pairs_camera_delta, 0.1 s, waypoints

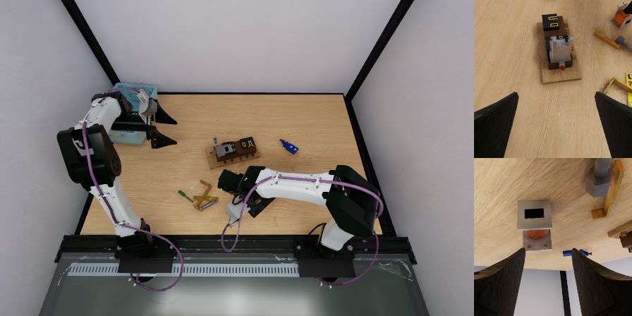R 95 124 822, 15 27 95, -66 -69 30, 54. L -230 -98 814, 96 1 28, 14 85 -51, 89. Camera 849, 0 -50 -86

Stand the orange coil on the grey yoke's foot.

R: position x=+2 y=+25 z=+11 rotation rx=-4.7 ry=+3.1 rz=-0.1 grip=+1 | L: position x=+0 y=+0 z=+0 rotation rx=+0.6 ry=+0.0 rz=+0.0
